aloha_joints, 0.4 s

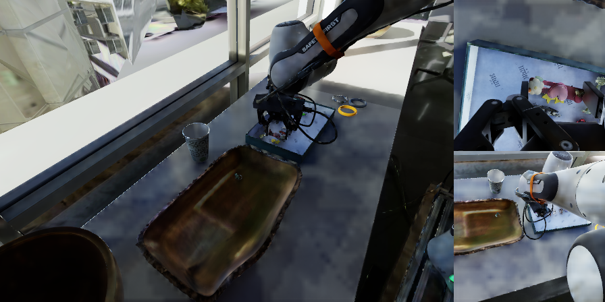R joints 14 14 -16 -125 6 139 63, 552 -13 66, -2 1 -100, 93 36 -2, 61. Camera 203 568 574, 54 -53 -66, -72 -69 -4
[0.251, 0.253, -0.279, -2.190, 0.103, 2.428, 1.100, 0.70]

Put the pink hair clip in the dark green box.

[0.252, 0.286, -0.281, -2.162, 0.104, 2.449, 1.120, 0.24]
